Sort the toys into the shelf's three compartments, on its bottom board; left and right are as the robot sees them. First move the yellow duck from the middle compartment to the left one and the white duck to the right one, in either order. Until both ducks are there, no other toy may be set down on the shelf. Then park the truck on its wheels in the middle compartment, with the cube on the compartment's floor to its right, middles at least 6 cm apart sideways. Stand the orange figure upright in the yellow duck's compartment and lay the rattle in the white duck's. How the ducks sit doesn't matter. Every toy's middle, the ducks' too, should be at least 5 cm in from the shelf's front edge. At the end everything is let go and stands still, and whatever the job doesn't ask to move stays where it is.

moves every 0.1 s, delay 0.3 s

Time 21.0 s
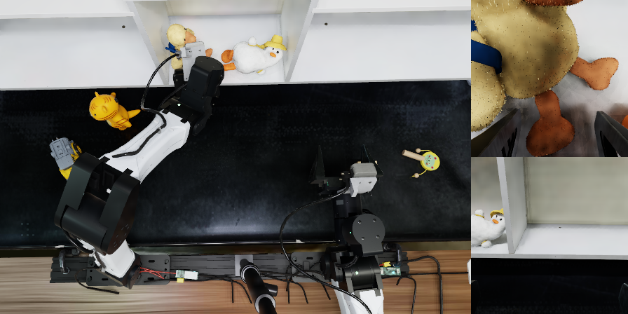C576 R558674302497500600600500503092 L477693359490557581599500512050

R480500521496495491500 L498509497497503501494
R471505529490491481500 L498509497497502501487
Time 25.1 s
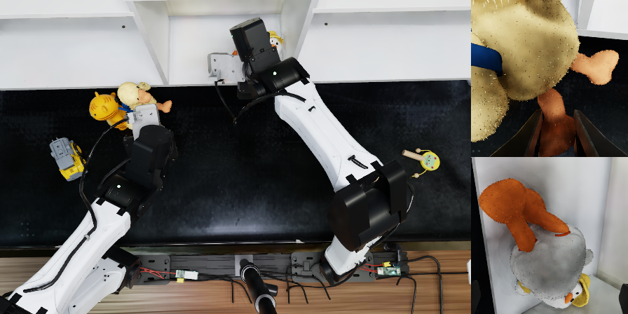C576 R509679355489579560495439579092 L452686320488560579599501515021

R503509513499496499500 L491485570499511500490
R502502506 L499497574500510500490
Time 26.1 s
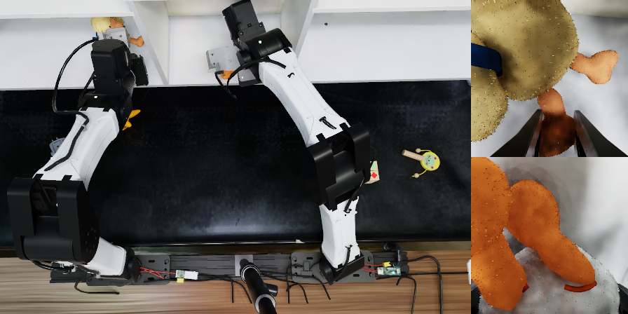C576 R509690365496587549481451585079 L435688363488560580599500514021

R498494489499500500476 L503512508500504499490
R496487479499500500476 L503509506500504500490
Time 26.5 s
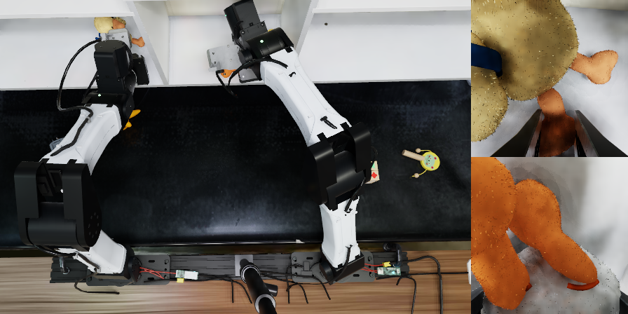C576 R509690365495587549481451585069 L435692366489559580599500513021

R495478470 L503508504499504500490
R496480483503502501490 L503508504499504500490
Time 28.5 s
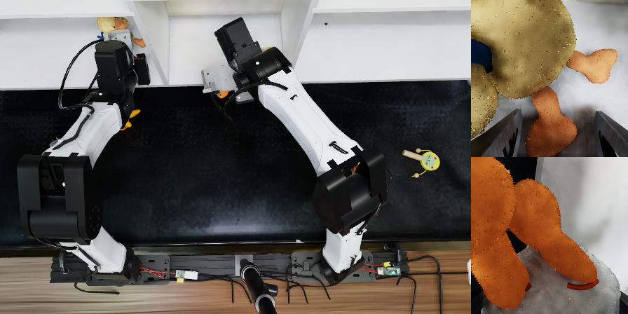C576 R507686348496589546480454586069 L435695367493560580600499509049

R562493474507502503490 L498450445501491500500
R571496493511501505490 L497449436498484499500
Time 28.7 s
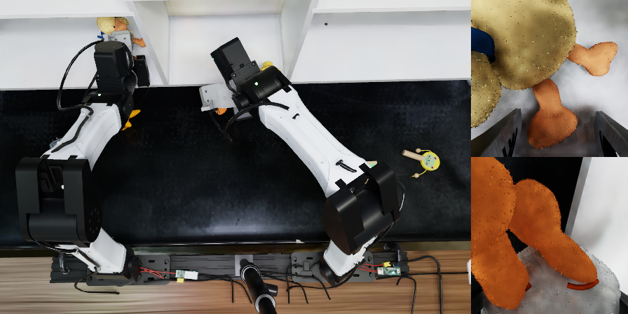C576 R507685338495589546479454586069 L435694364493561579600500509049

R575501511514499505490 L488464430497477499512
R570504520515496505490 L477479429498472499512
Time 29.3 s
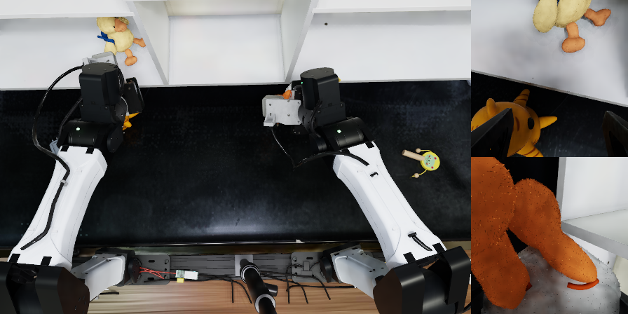C576 R542679335494574567492433574069 L434677335481568571597499526063

R518520559506490506490 L450534433502492502514
R515513559503491504490 L450533442502497502510
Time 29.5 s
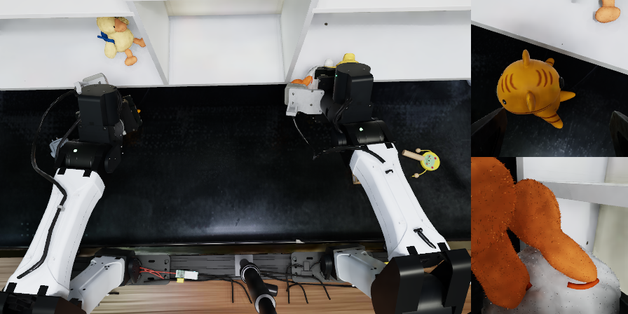C576 R552676344492563577495423563069 L429682324474571566593499537073

R510502551505492503490 L453534453500502502507
R508501541506492502490 L456534462498507502500
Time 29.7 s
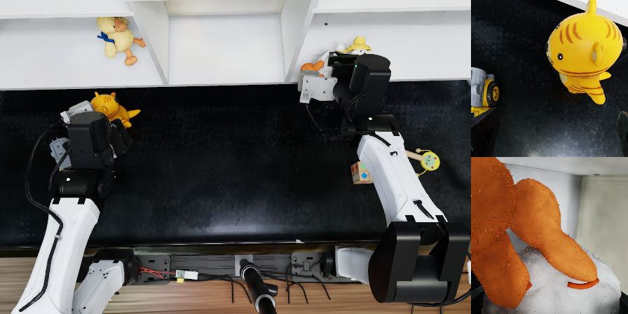C576 R558680354488557581496418557069 L421688311468571563589499546082

R504509527503493501490 L478526477498510501500
R503513522502493500490 L499520488499512501500
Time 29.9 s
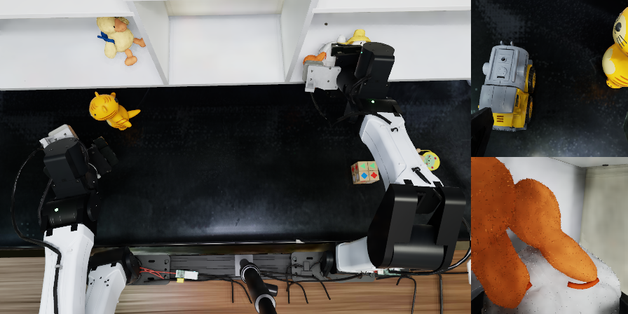C576 R561682363485557581496418557069 L410692301463569562585498553090

R502510515502494500490 L510512498500511501500
R502505511502496500490 L508508498500507501500
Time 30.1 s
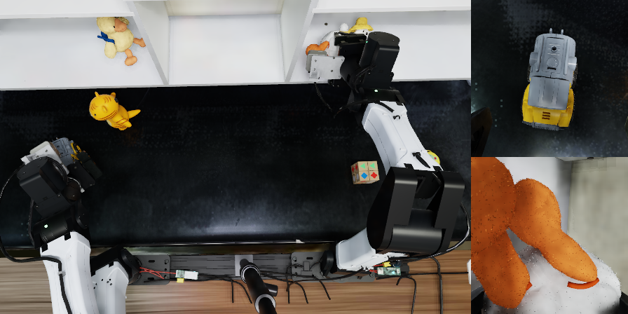C576 R562682368483554582495416554069 L400696295461570560583498556091

R500503504500498501524 L504505497500504502500
R499503499499501501524 L502504496
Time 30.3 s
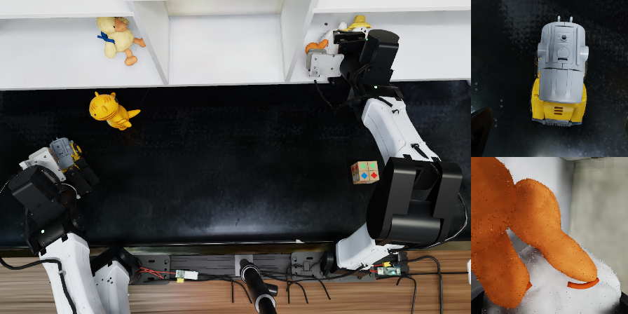C576 R562684371481554582494416554069 L400699294465570562586498551091

R502497490499501501517 L501504496
R507491481 L501505496
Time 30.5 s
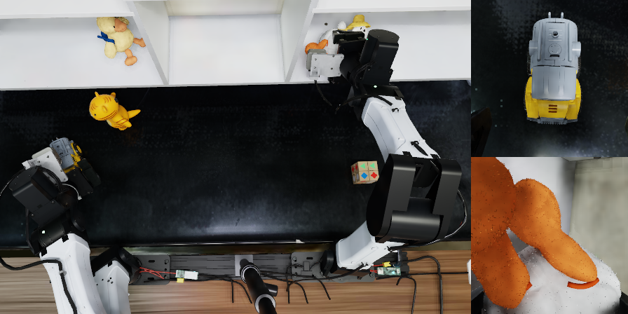C576 R562684371481554582493416554071 L401699294467570563588498548091

R515488470500501502500 L501504497
R521487466501502503500 L500503498
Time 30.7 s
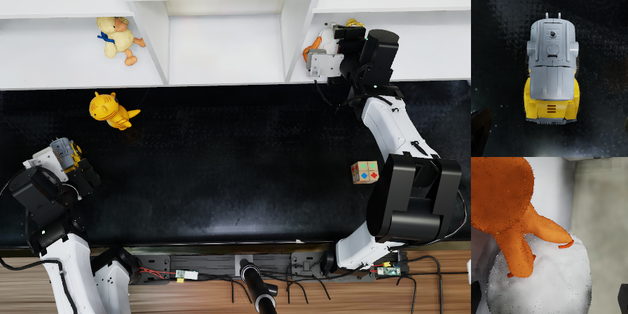C576 R562684371481554582494416554091 L401699294468570563588499547091

R535503459496506509500
R541518456492509515500
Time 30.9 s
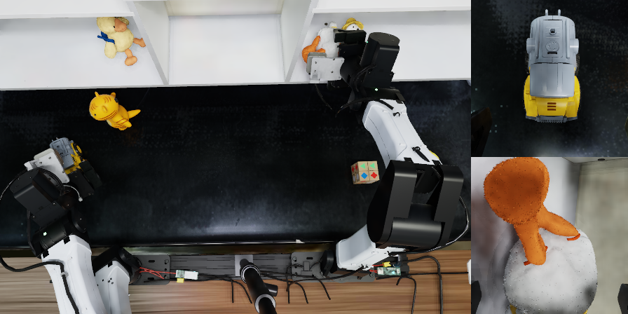C576 R562683367481555581494417555091 L402700293468570564589499546091

R546527453489513523500
R546529452488515527500
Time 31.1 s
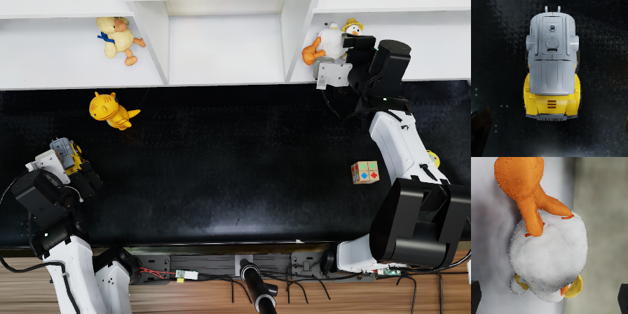C576 R567680361483555582497416555091 L402700293467570564589499546091

R545524452489516530493
R544520453490516530493
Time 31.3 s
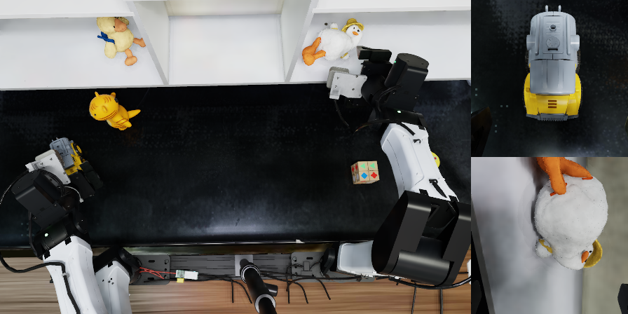C576 R576684354486558580507420559091 L402700293467570564589500546091

R543517453490517531493
R543515453491517531500
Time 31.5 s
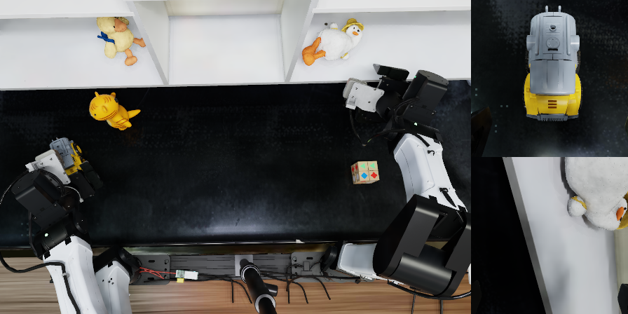C576 R585689345487563577524427564090 L402700293467570564589500546091

R544514455492517530494
R548513460493516529500
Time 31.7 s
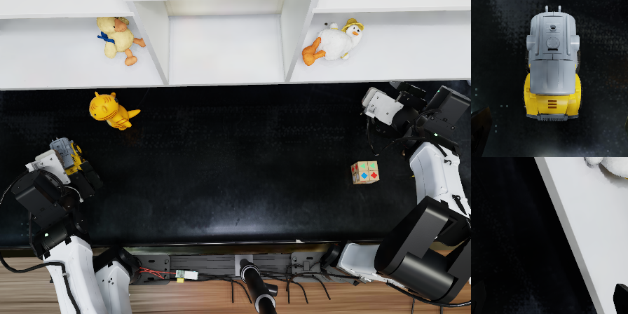C576 R594693336487567573542437565084 L402700293467570564589500546091

R551513463493516528495
R553513462494516527500
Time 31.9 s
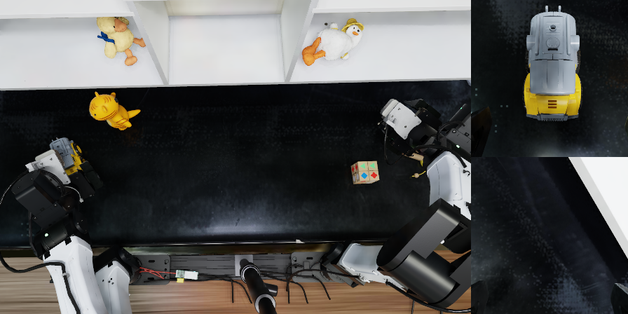C576 R602697326485571569559451564080 L402700293467570564589500546091

R554513463495515524500
R555514463496515521500
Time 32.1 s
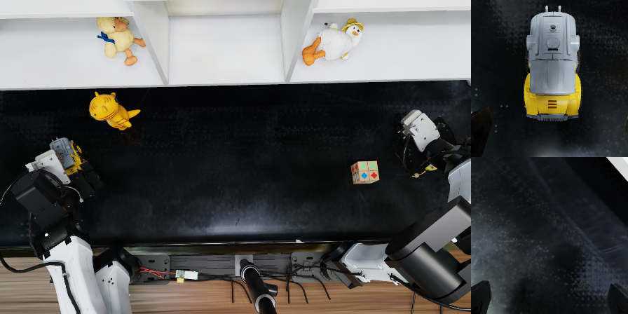C576 R610700317482574564574467559077 L402700293467570564589500546091

R546513471499510514500
R537512478502505508500
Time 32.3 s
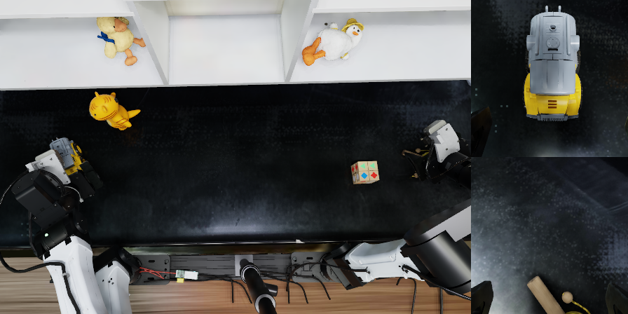C576 R619702309477576561584484551075 L402700293467570564589500546091

R522507490504501504500
R512505498505499502500
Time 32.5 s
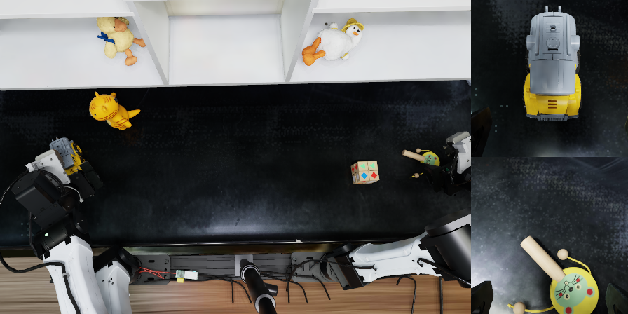C576 R628704302474577559590497543075 L402700293467570564589500546091

R505503503505499502500
R504504504505499502500
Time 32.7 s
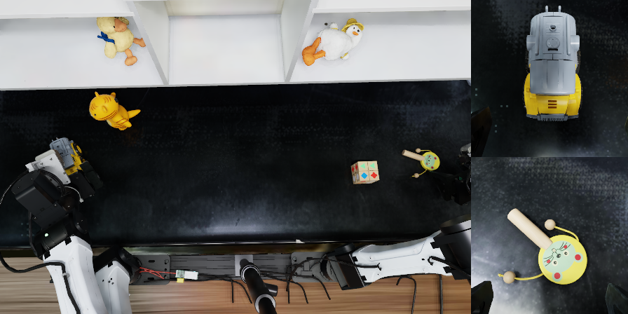C576 R633706297474577559592501539075 L402700293467570564589500546091

R503504504504499503500
R503504504504500503500
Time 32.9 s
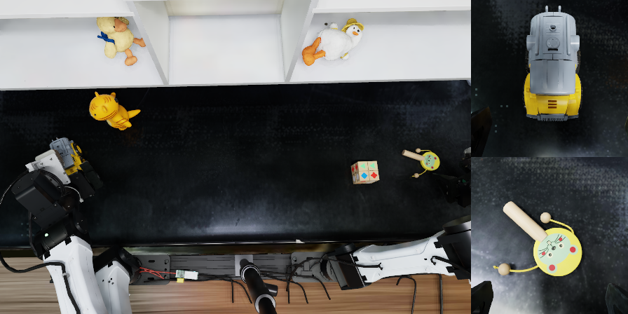C576 R634706296474577559592500540075 L402700293467570564589500546091

R502503503503500502500
R502501502
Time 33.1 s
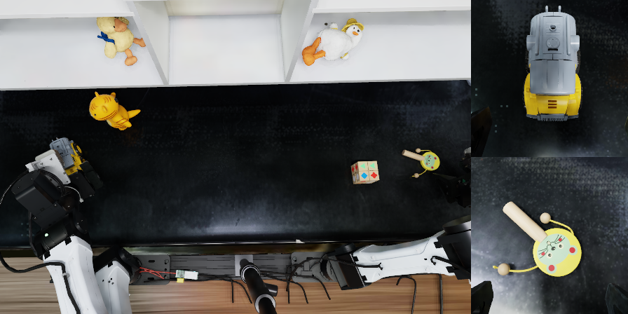C576 R635706297474576559591500540075 L402700293467570564589500546091

R502500501
R502500500
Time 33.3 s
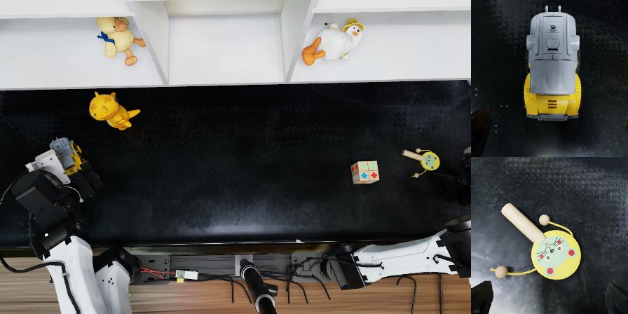C576 R634707297472575560591501541075 L402700293467570564589500546091

R502501499
hold
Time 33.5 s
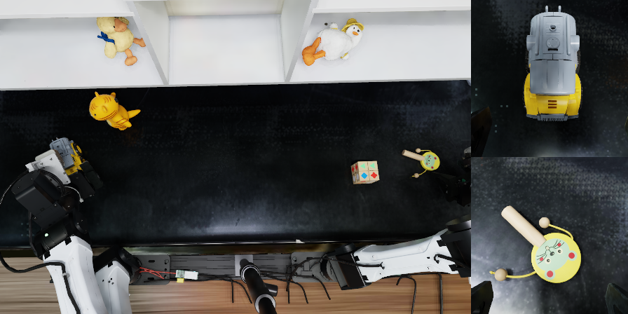C576 R634707298472574561591501541075 L402700293467570564589500546091

hold
hold
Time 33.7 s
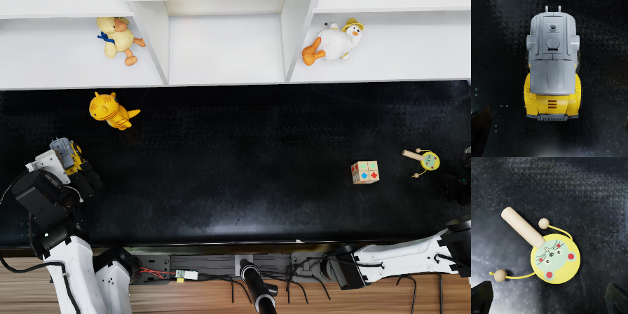C576 R634707298472574561591501541075 L402700293467570564589500546091

hold
R499509507 L494511510501498500500
R498519515 L487522520
R493526518 L486533521497497497500
R483529520498500506500 L490538517495497496500
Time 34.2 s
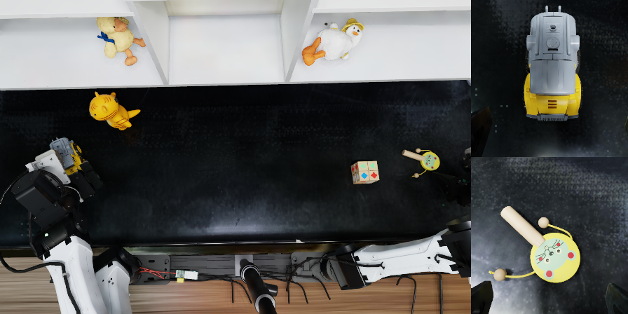C576 R635707298472574562591500541075 L401700294466568565589500546091

R478528517497501507500 L492531517496498497500
R478527515497501507500 L492526517497498498500
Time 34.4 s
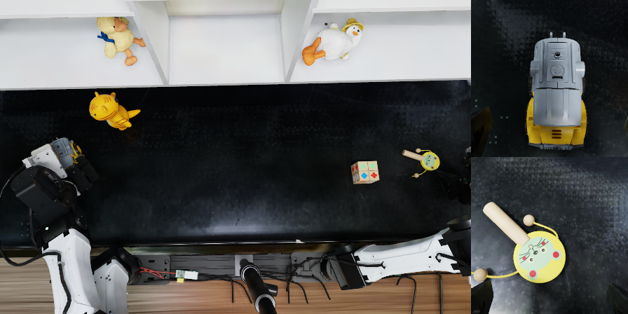C576 R638709300476574563591496541075 L398702298465566566588500547091

R481518509497502507495 L496517510498499498496
R485512503497502506495 L498505506
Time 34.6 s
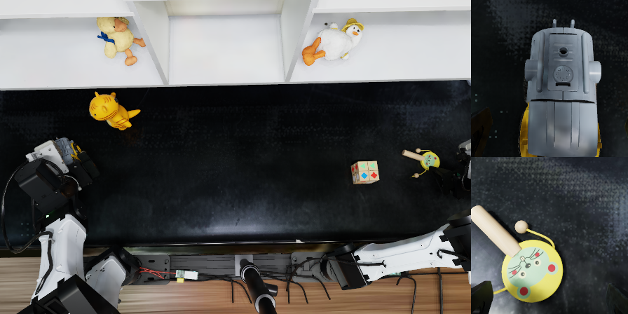C576 R637713304475574563591496541075 L395709302465568564588499548091

R488507500498502505493 L499497505501500501491
R489506500498501504495 L499497505500500501493
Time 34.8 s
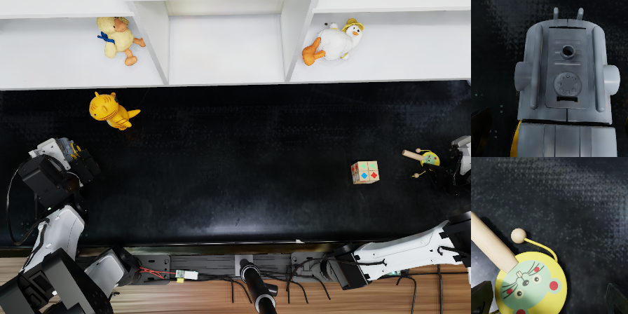C576 R635717306474574563591497541074 L394714303466570563587499549090

R489506499498500504493 L499498505500500500491
R489505499498500504495 L500498504500500500494
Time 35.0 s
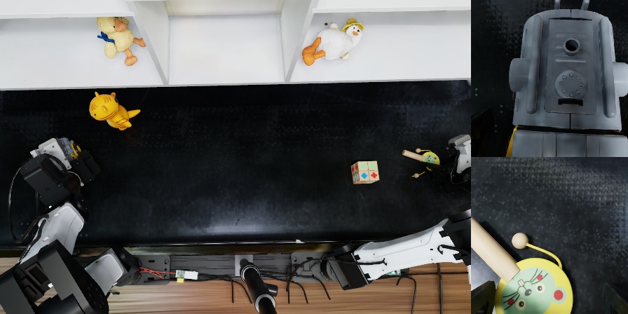C576 R634718307474574562591498541069 L394715304466570562587499549086

R491504500499500503489 L499497505500500500486
R494503500499500502491 L499497505501500500488
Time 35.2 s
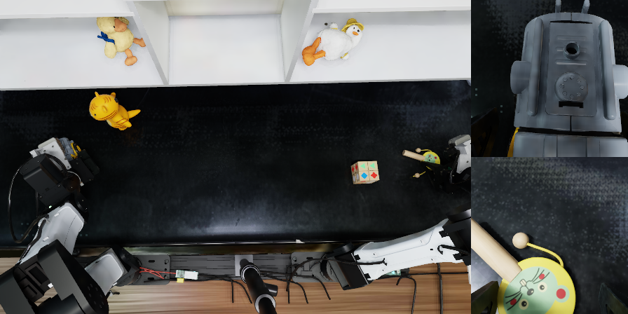C576 R634718307474574562592499540065 L394715304465570562587499549080

R497501500500500501465 L498496504501499501463
R498501499500500501469 L499497502501500500468
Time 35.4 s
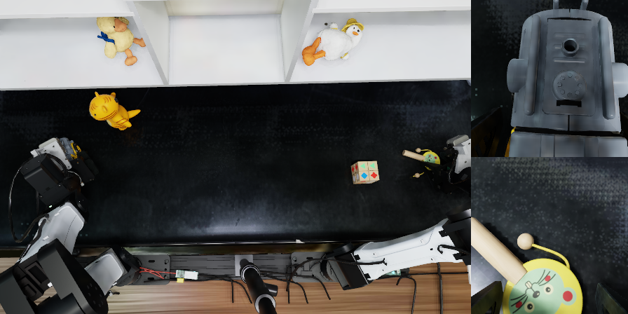C576 R633718307473574562592501540059 L394715304466570562587499549073

R499486499499500500474 L498481502501500501474
R499470499499500500474 L498465502501500501474
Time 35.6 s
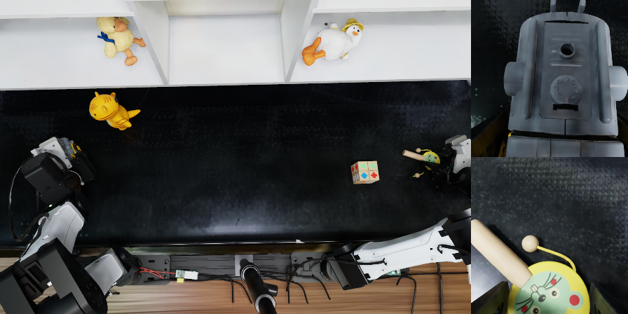C576 R632719307472573562592502540051 L394715304466570562587499549062

R502453500500500498474 L497449503503500502474
R511438504502500493490 L495438507505500504490
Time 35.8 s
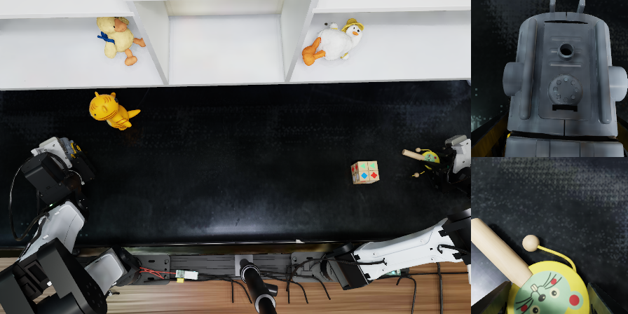C576 R632719307471573562592502540049 L395715304466571561587499549060

R517445507504500490490 L495455507505500504490
R516461506504500489490 L496474505505500503490
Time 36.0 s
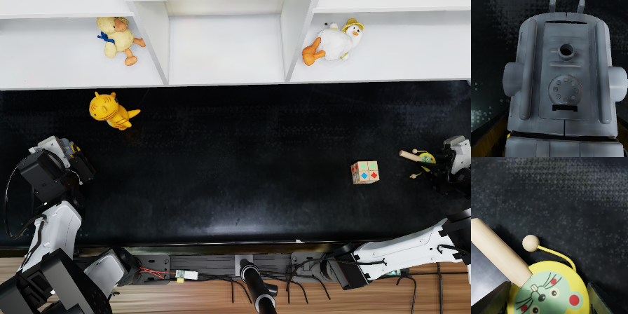C576 R628717305466573560591510540049 L395711303467574559587499549060

R511478503503500493490 L499492501
R508483502502500494490 L500496499
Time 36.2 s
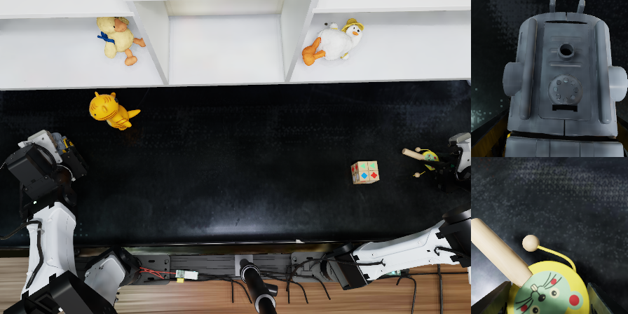C576 R629710306466573560591510540049 L394702304466572560587499549060

R508483502502500494490 L500496500
R508483502502500494490 L500496500
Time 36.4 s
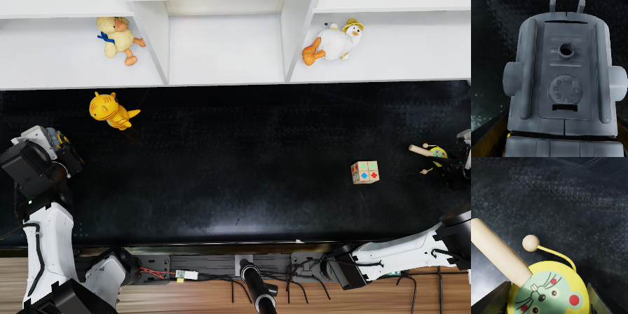C576 R630707306468573561592507540049 L394699305465571562587499550060

R508484502502500494490 L500496500
R507487502501500496490 L500497500
R504494500
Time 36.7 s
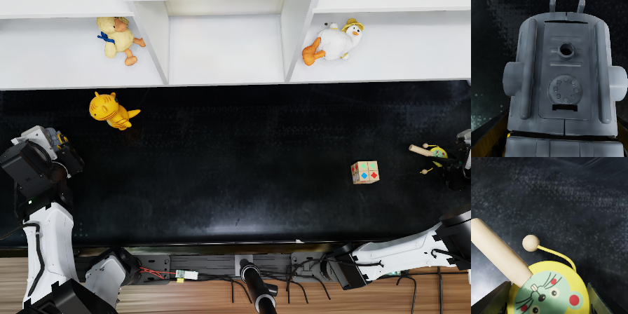C576 R630706307469573561592506540049 L394699305465571562587499550060

hold
hold
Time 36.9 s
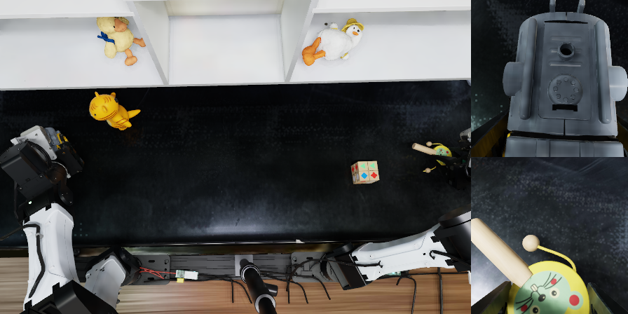C576 R631703307471573562592503540049 L394698305465570562587499549060

hold
hold
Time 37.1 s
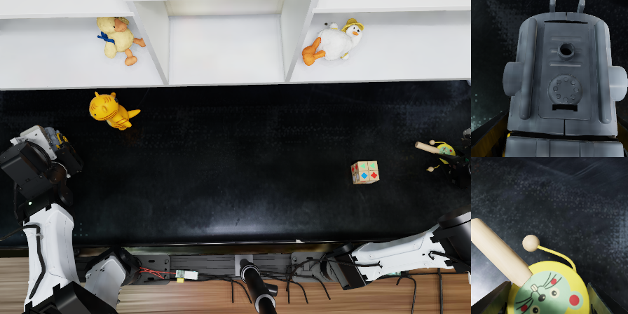C576 R632702307472573562592502540049 L394698305465570562587499549060

R497498512 L508491499
R494494524 L516483499
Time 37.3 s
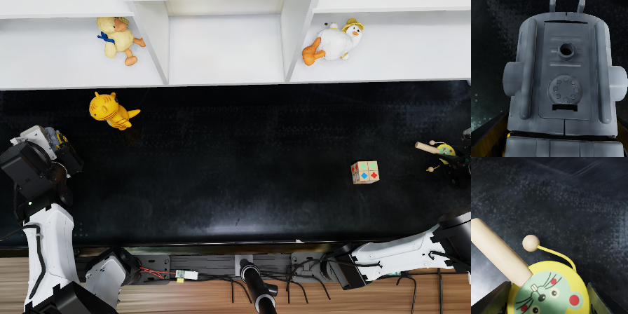C576 R632702307472574562592502540049 L394698305465570562587499549060

R489487546 L531465504
R488480561 L539451508503498502490
R487478570 L548448511504496502490
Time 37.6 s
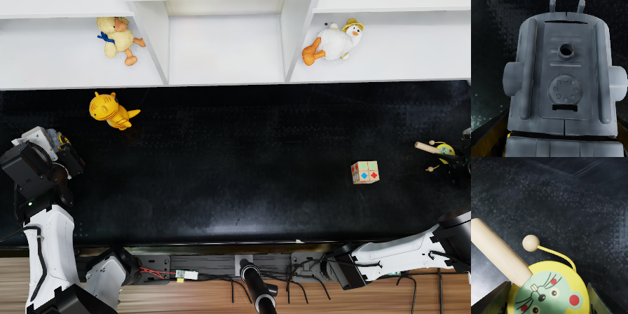C576 R631702308471574561592502540049 L396698304467572561587499549060

R487482571499503503490 L549452512504493502490
R488494571498507505490 L551463514503491502490
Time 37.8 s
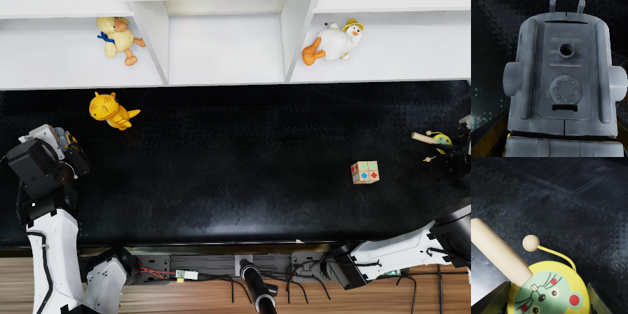C576 R629699316471574561591501542049 L403693304469573561589499546060

R488507570496511506490 L551471517503489502490
R486515570494514507490 L552482522503488502490
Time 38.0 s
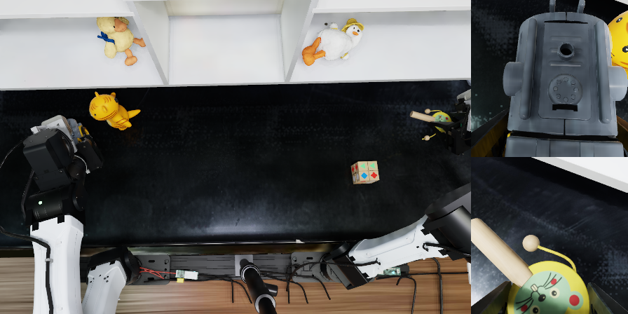C576 R627692329472573562590497544049 L414684307471572563591499542060

R487517571494516507490 L553489525504487502490
R489518567494515506490 L554494527505489502490
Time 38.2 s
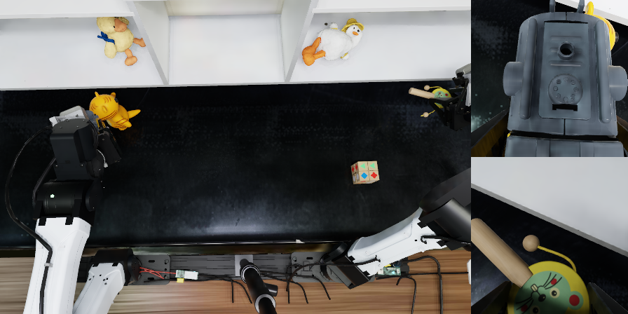C576 R624688341474572564590494543049 L426678309473572563592500540060

R492520562494513506490 L555496529505492502490
R499530545493511504490 L554498533505494502490
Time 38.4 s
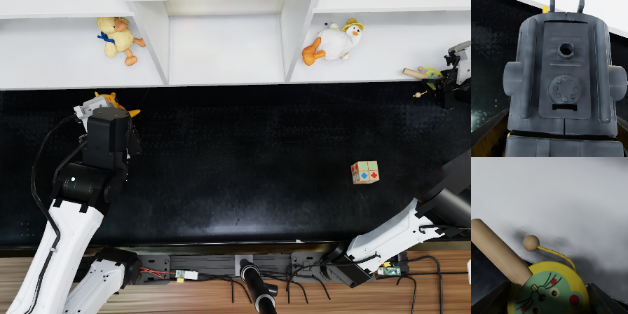C576 R621687353476572565592495539049 L437676313472573563592501540060

R503540529492509503490 L555501538505496502490
R507548514491508502490 L549506546504496502490
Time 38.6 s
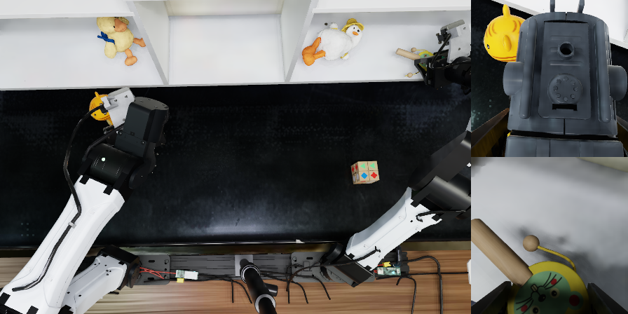C576 R618686368479572567594496534049 L451676318471573563591501541060

R508549508492506501490 L544510553503496503490
R505539505494504501490 L533514561502496503490
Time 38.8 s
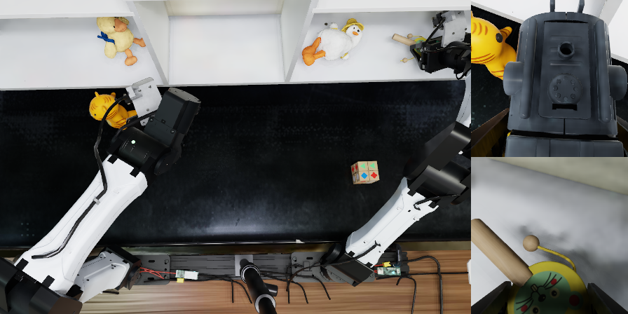C576 R617688373481572567595497531049 L459676323472572564591500540060

R502529505496502501490 L527516566502497503490
R497512504499500502530 L518519570502498503490
